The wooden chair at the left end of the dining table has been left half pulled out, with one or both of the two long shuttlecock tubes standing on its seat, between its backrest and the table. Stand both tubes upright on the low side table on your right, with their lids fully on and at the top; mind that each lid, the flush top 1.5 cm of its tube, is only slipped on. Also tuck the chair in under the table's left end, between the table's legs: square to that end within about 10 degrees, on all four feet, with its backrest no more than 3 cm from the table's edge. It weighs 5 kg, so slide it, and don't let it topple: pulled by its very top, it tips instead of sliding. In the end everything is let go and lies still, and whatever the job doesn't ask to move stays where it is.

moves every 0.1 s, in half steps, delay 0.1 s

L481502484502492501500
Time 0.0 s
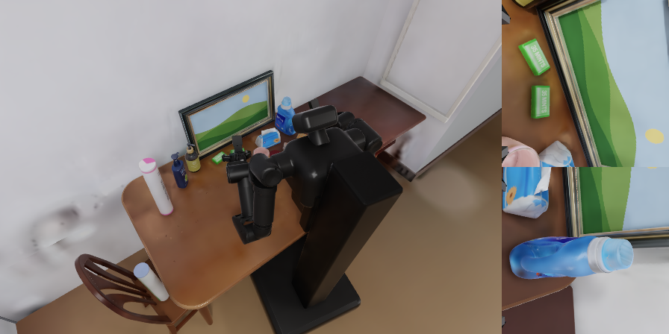C552 R574793567460559570587500550107e634787469 L477789502481555581598501521107e505786388

L463502468503484504500
L436508441505470507500
L417510425508462506500e544452408
L407520408506458505500e546444409
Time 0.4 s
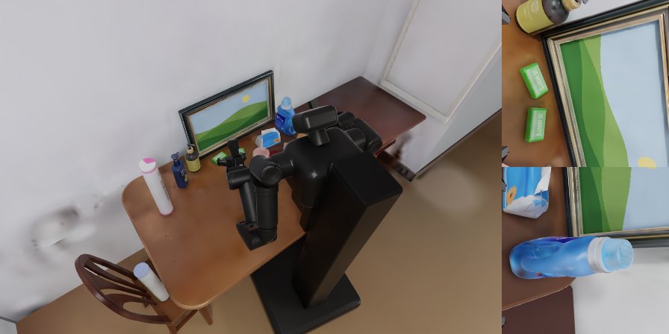C552 R574793567460559570587500550107e634787469 L466788493464549580592502540107e512781378

L397518403506454510500
L399520402505454507500
L400518405507454508500e544468471
L396514405509454509500e525476477
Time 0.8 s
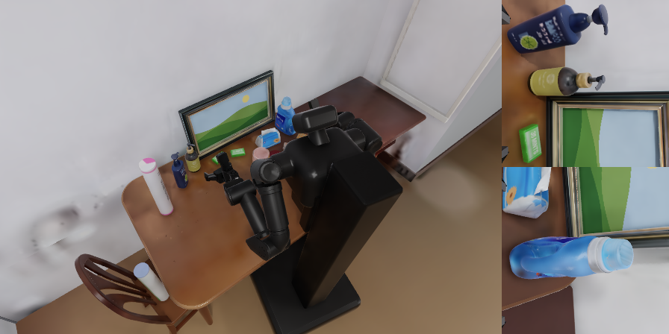C552 R574793567460559570587500550107e634787469 L446790476439541568576505565107e522774368

L402518406507456508500
L398514404507454508500
L399514407510454507500e488504501
L405510414509458509500e481510506
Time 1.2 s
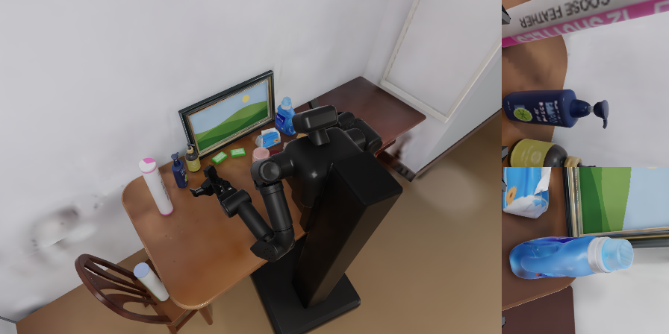C552 R574793567460559570587500550107e634787469 L422792454415531542545502589107e526772367

L414510423507462508500
L435506442506472505500
L455504461505480503500e472502497
L479500480502490501500e473494486
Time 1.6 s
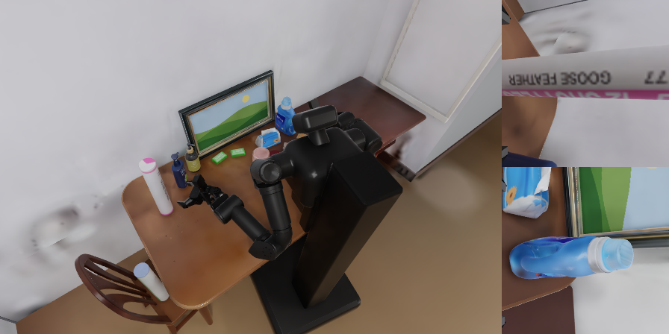C552 R574793567460559570587500550107e634787469 L408794441406526524524499597107e523775369

L495502497
hold
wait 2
L479506505
L458510512
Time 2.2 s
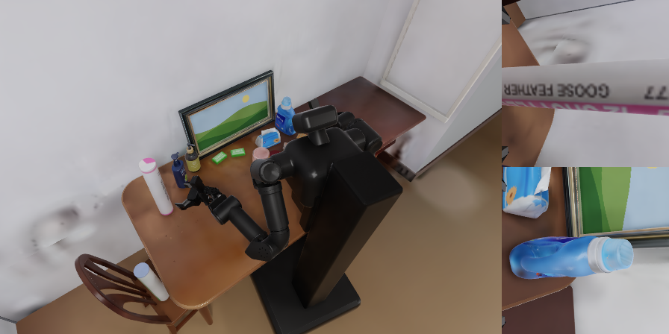C552 R574793567460559570587500550107e634787469 L407794441406526523524500597107e519775368

L432512519e420510507
L415518522e402506511
L411518525
L413520526501500503500
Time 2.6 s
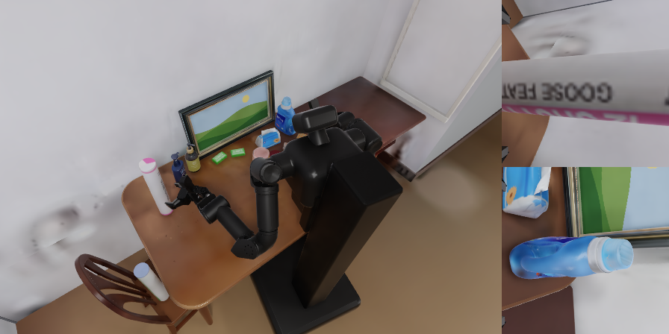C552 R574793567460559570587500550107e634787469 L391799445407527524525500597107e504777371

L429512520
L448510514e452500520
L473506509500500500460e470496505
L492502503500500500460
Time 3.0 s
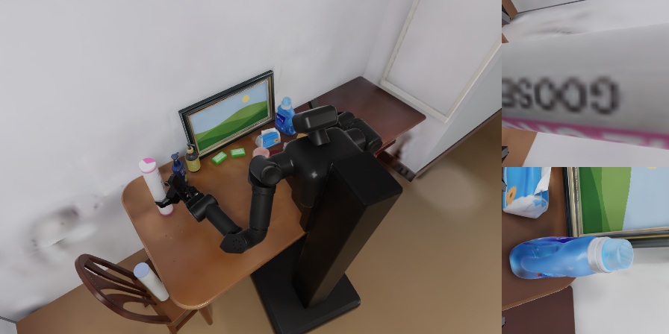C552 R574793567460559570587500550107e634787469 L380801448406525524524500597103e495779376

L500502500500500500460
L502500501500500500460
L502500501500500500460
L502500501500500500460
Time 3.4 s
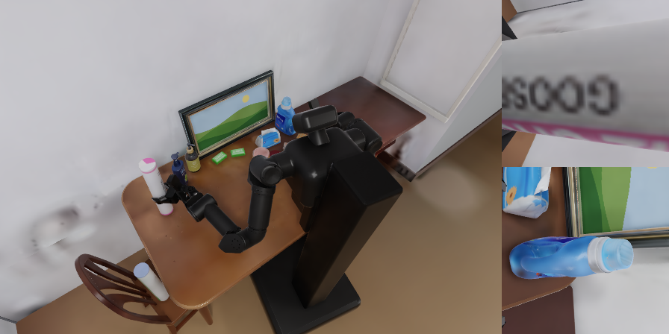C552 R574793567460559570587500550107e634787469 L380801449406525524524500597071e493778376

L500500500500500500460
L500480500
L500462500
L498432499
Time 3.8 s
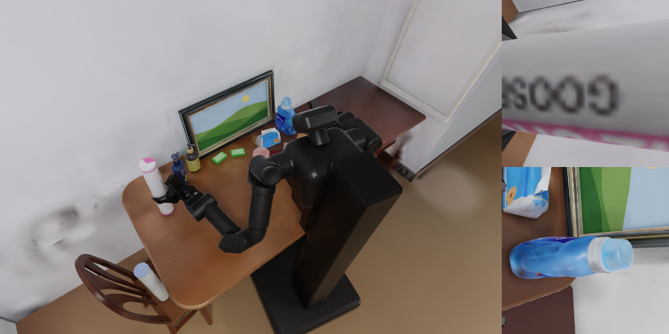C552 R574793567460559570587500550107e634787469 L380799449406526524525500597071e493778376

L498416499
L496424500
L496444500
L498472499
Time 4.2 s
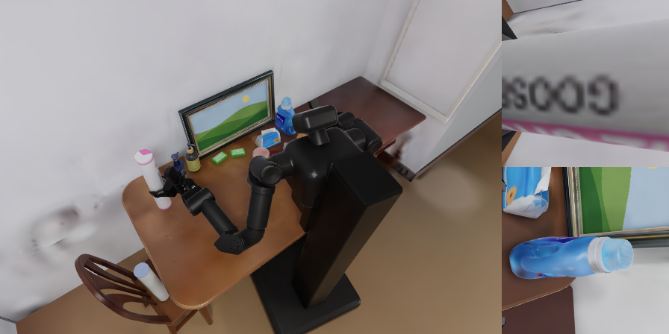C552 R574793567460559570587500550107e634787469 L380786449406526524525500597071e491776374

L498486499
L499496497
L499496497
L498496499
L498496499
L498496499
hold
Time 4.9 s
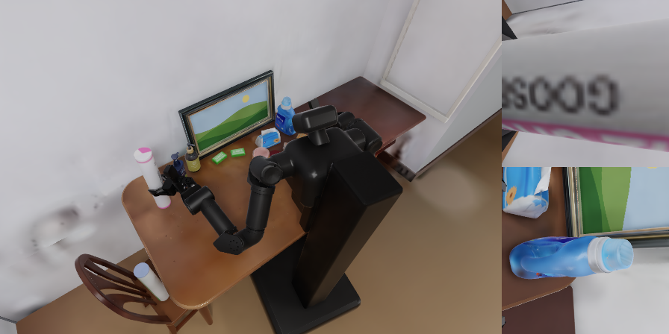C552 R574793567460559570587500550107e634787469 L380784449406526524524500597071e490775373

hold
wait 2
L518494509500508500490
L536486518500516500490
L563478530500526500490
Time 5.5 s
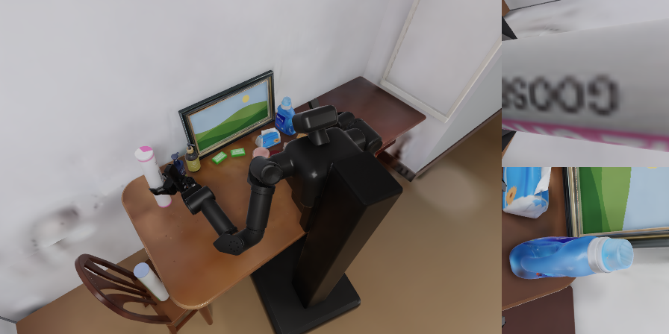C552 R574793567460559570587500550107e634787469 L382782450407525528528500596071e491774372

L585474541498534499490
R494478495504496502500e525492508 L598470545498540499490
R486456488508492506500e532490512 L604468548498542499490
R484422487515488510500 L606470551498544499490
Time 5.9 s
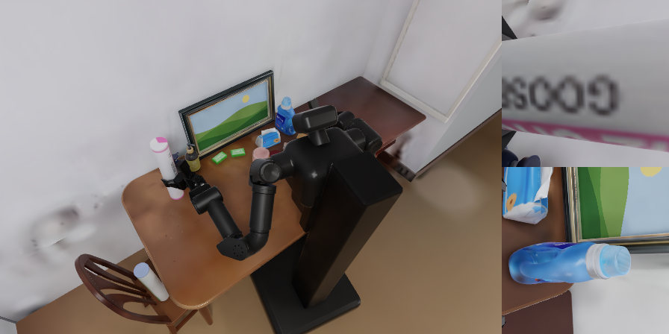C552 R572790565457558569585501552107e636787470 L400776460418526551553499585071e495768363

R471400477518484513500 L605474558500546500490
R465384471521482515500 L602478560499544502490e505474478
R462378469521480515500e516486535 L602480565497544501490
R454380463520478514500e504486549 L603480568498546499490
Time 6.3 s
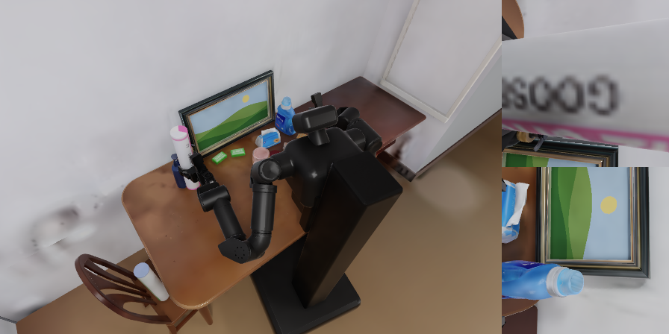C552 R564767558440542568576503565107e636785475 L425770475443526578580500560071e495761357

R454384463519478512500 L602482569500546500490
R438394451514476512500 L601486571500546500490
R429398446514476512500e449482575 L602488574500546500490
R421406440511474510500e470464586 L601488576500546500490
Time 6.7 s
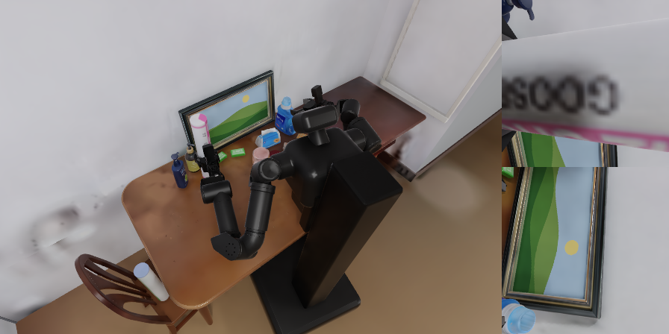C552 R553748549427531561565502576107e631783486 L443767488468526591594500533071e487758357

R421422440507474504500 L601488576500546500490
R414430436504472502500 L598488576500546500490e425508556
R407436431502470501500e493434589 L596488576500546500490e420508569
R405442427503470499500e497426586 L598484576500546500490
